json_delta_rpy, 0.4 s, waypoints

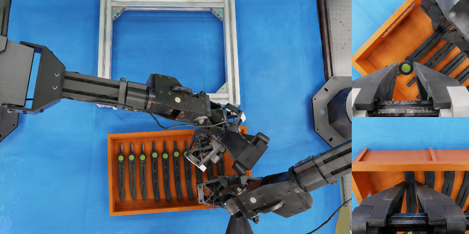R -177 -135 17, 11 0 -99, -8 100 -1, 12. L -93 -127 54, -27 -36 -89, -78 63 -2, 20. Camera -162 16 787, 19 -4 -98, 1 -100 4

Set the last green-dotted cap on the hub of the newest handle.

{"right": {"position": {"x": -0.1, "y": 0.0, "z": 0.3}, "grip": 0.07}, "left": {"position": {"x": -7.2, "y": -0.3, "z": -25.4}, "rotation": {"roll": 1.3, "pitch": 0.0, "yaw": -0.9}, "grip": 0.20}}
